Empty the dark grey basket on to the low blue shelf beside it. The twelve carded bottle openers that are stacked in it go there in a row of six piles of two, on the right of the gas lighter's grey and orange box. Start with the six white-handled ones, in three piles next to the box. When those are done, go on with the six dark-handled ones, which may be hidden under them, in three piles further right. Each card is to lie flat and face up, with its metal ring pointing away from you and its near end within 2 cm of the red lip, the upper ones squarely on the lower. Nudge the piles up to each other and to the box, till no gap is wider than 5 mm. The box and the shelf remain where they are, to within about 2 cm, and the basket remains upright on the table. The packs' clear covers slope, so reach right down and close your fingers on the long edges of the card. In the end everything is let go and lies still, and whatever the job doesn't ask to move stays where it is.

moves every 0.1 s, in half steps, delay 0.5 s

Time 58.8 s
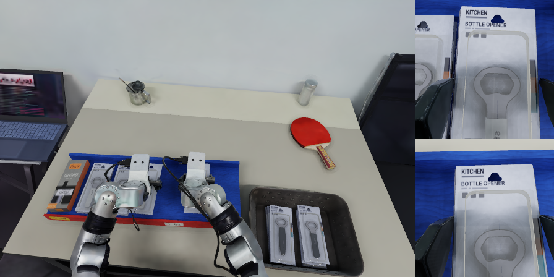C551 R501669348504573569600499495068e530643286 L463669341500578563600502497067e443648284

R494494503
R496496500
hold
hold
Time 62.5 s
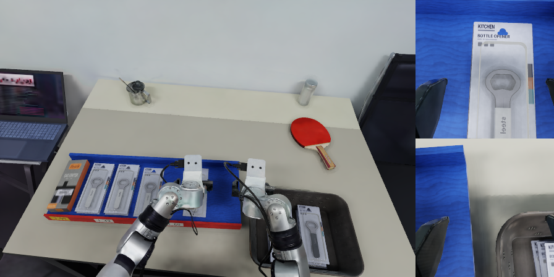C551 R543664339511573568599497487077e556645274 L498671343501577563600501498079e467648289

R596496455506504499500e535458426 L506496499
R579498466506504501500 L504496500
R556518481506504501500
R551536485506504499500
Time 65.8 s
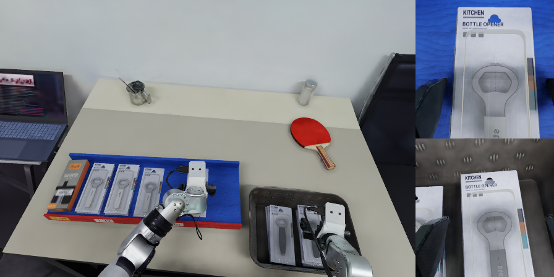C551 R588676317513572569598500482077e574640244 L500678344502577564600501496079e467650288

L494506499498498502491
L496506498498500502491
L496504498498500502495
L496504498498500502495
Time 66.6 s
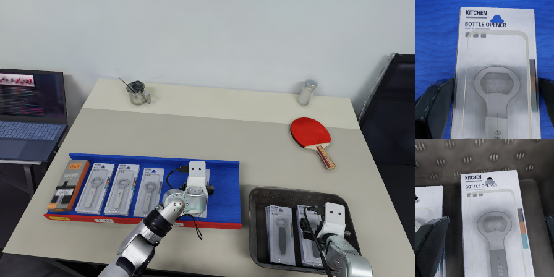C551 R588676317513572569598500482077e574640244 L501679344503577564600500495067e467650288

L477440510509502491500
L457458514511502491500
L419470512511502493500
L390476509509504493500
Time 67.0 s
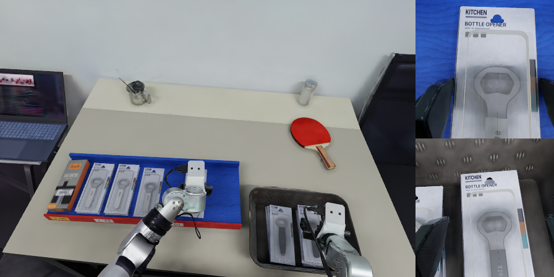C551 R588676317513572569598500482077e574640244 L498677343498578562600505497067e467649288

L389474495505504491500
L402474485501506490500
L436474484501506490500
L457476490501504492500
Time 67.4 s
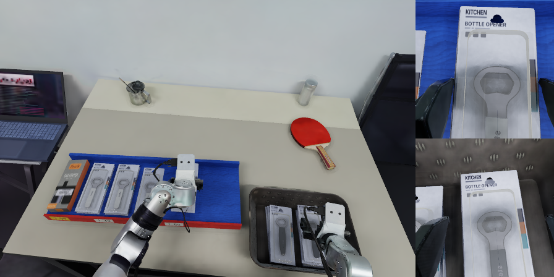C551 R588676317513572569598500482077e574640244 L489671344498577564600505498067e461648289

L488480497503504492500
L500482502503502492500
L509484505505502493500
L507484505505502493500
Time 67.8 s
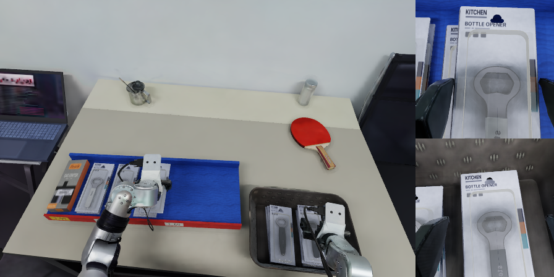C551 R588676317513572569598500482077e574640244 L465671342496578563600506499067e446649285

L505484506505500493500
L505484506506500495500
L505486506
L504490504
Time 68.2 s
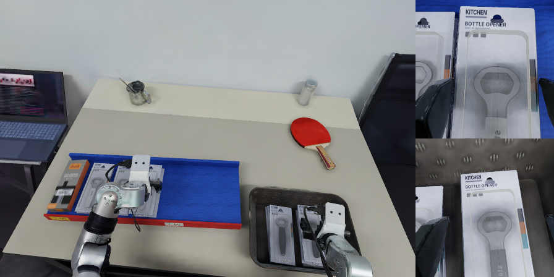C551 R588676317513572569598500482077e574640244 L462670341498579562600504498067e443649284

L504492504
L502496502
hold
hold
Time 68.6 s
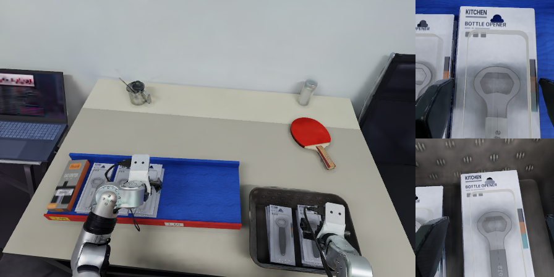C551 R588676317513572569598500482077e574640244 L463669341499578563600503498067e443649284

hold
L500516502
L500534504
L496542502
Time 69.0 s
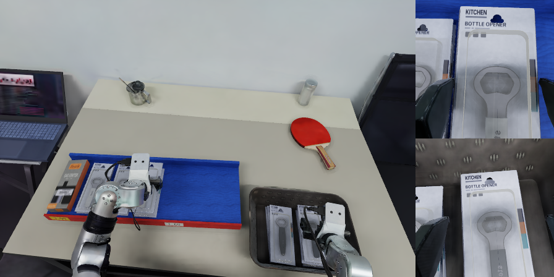C551 R588676317513572569598500482077e574640244 L463668342500577564600502498067e443648284

L496540502
L498526500
L500514500
L500508498498498502514
L500508496498498502506
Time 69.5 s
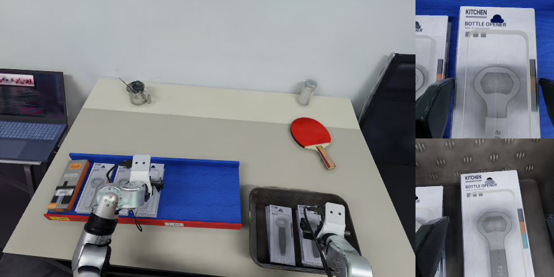C551 R588676317513572569598500482077e574640244 L464671342501577564600501497067e443650283

L502508496
L500506498
L500506498
L500504498
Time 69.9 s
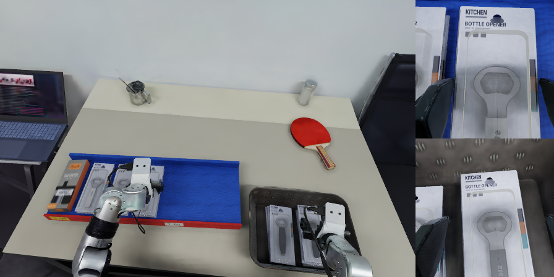C551 R588676317513572569598500482077e574640244 L463675343501577564600501498069e443651282

L500504498
L500486498
L500468498
L506460497504504504500
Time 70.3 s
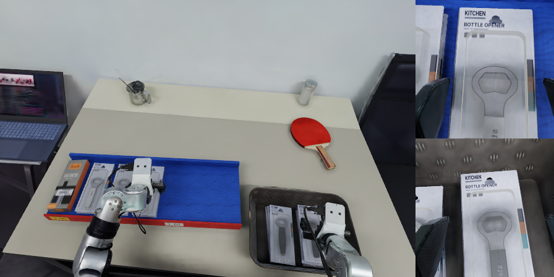C551 R588676317513572569598500482077e574640244 L464675342501577564600501498074e443651282

L506464495509504511500
L511476491519508526500
L519486488526512540500
L519494486531516547505
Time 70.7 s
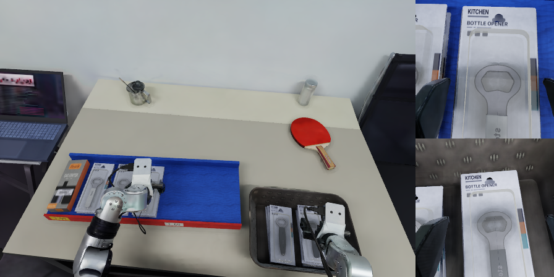C551 R588676317513572569598500482077e574640244 L463674342499577564600502499074e444651282

L517496484533516547505
L513494489528514538505
L513494493521512526500
L506494497511506513500
